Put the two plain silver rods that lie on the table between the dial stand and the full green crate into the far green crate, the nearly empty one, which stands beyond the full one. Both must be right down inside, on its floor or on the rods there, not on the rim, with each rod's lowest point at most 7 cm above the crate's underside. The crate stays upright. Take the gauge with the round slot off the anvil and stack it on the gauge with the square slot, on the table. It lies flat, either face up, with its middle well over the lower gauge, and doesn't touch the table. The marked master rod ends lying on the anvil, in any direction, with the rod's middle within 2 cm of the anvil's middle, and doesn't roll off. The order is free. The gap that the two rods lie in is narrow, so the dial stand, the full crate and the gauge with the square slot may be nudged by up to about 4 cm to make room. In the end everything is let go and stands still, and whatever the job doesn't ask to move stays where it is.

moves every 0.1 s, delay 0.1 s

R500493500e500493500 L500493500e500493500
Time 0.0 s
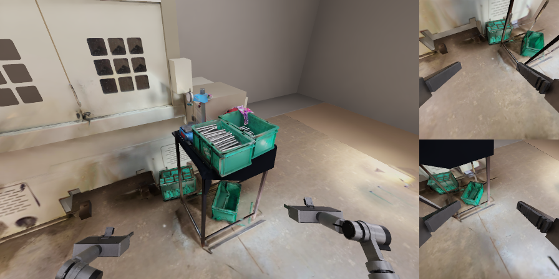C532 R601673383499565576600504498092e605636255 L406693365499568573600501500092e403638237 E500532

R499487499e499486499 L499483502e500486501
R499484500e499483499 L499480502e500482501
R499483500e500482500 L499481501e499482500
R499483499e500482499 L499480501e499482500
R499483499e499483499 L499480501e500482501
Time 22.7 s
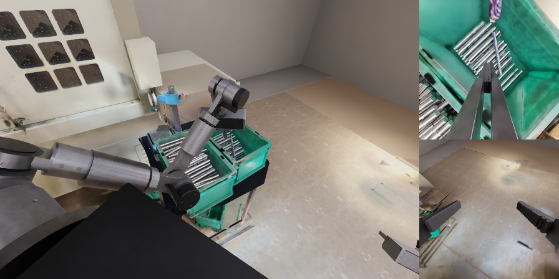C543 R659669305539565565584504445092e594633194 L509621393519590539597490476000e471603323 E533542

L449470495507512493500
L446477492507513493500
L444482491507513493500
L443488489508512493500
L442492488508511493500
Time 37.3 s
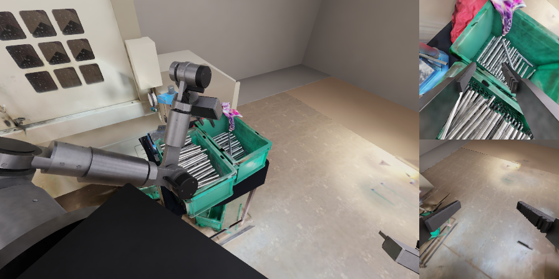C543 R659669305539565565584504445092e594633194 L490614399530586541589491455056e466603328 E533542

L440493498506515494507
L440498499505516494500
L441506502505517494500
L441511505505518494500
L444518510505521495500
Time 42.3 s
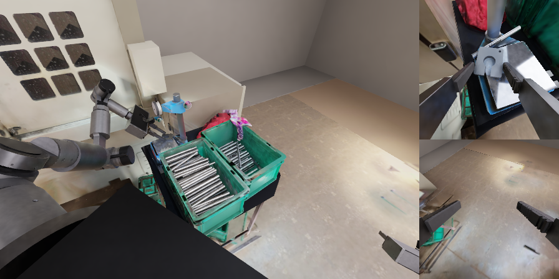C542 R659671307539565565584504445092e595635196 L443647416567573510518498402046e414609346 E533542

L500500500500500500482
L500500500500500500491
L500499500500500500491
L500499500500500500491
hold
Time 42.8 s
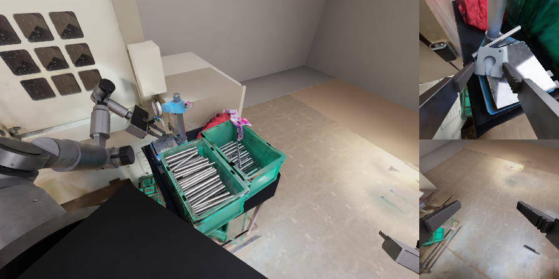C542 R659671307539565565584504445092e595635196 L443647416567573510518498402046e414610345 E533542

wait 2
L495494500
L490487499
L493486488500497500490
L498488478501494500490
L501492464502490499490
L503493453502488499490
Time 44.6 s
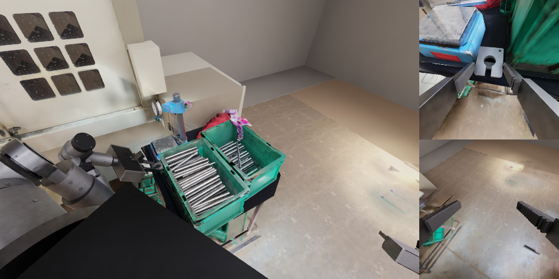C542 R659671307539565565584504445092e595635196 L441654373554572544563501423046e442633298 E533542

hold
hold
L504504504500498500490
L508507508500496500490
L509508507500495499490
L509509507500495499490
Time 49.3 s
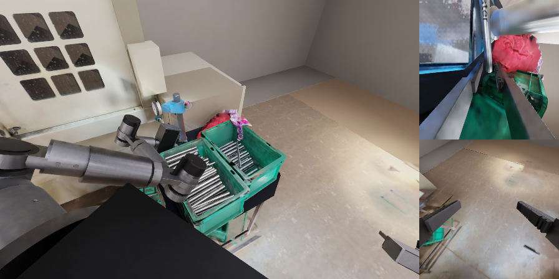C542 R659671307539565565584504445092e595635196 L473651405559560554544420540016e479602316 E533542

L500500500500500500490
L500500500500500500491
L500499500500500500493
L500500500500500500495
L500500500500500500495
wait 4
L499493498
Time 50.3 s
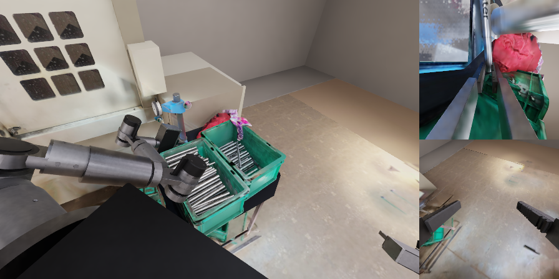C542 R659671307539565565584504445092e595635196 L473651405559560554544420540010e479602316 E533542

L498487496
L492487489501503500491
L487488483502506500491
L481491480500507500491
L476494477499507500491
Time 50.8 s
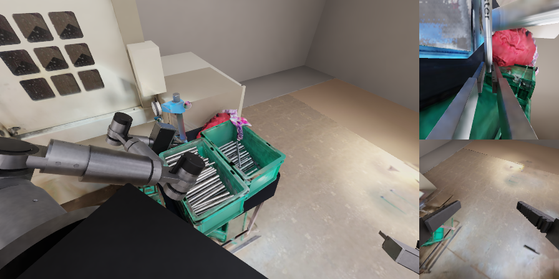C542 R659671307539565565584504445092e595635196 L468645397564559550546419537010e475604320 E533542

L474497483497507499491
L474500489494508498491
L479499496494507499491
L485499500495505500491
L492499501498502500491
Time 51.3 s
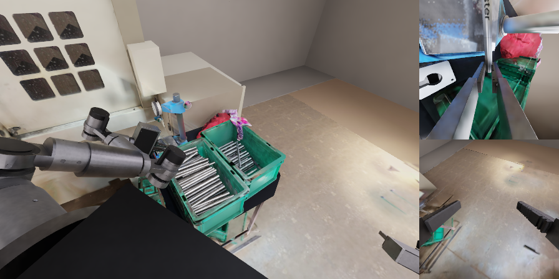C542 R659671307539565565584504446092e595635196 L456645391570562535549422538010e463608330 E533542

L498499500
L500500500
hold
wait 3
L501504500
L502508501
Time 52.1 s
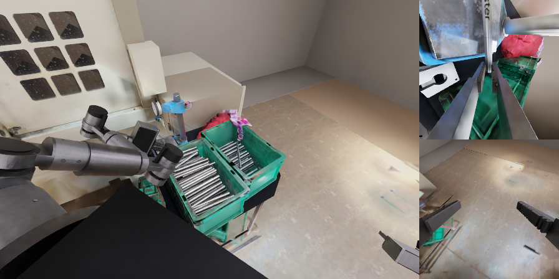C542 R659671307539565565584504445092e595635196 L455645392570562536550422538010e461608332 E533542

L501508500
L500506500
L500503500500500501514
L500501500500500501509
hold
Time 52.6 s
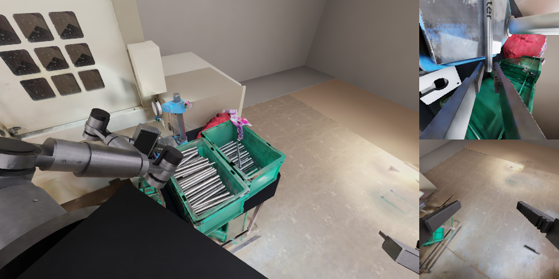C542 R659671307539565565584504445092e595635196 L456648392570562536551422537020e461609330 E533542

hold
hold
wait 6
L495495497
L490491495
L489487493
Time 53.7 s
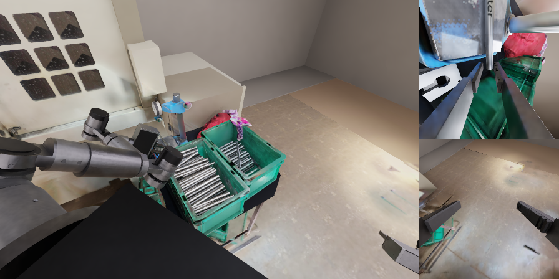C542 R659671307539565565584504445092e595635196 L454647391570562535551422537019e460609331 E533542

L489484491
L492486493
L495490495
L498495497
L499498499
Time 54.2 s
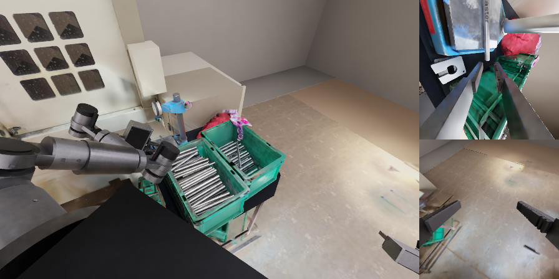C542 R659671307539565565584504445092e595635196 L450641387570562535551422537019e458608334 E533542

hold
hold
hold
hold
hold
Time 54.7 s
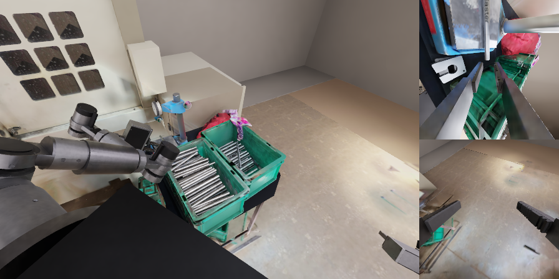C542 R659671307539565565584504445092e595635196 L450641387570562535551422537019e458608334 E533542

hold
hold
hold
hold
hold
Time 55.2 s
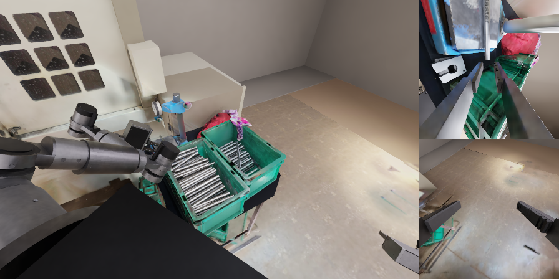C542 R659671307539565565584504445092e595635196 L450641387570562535551422537019e458608334 E533542

hold
hold
hold
hold
hold
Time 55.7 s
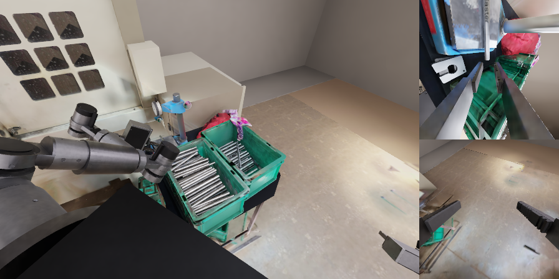C542 R659671307539565565584504445092e595635196 L450641387570562535551422537019e458608334 E533542

done
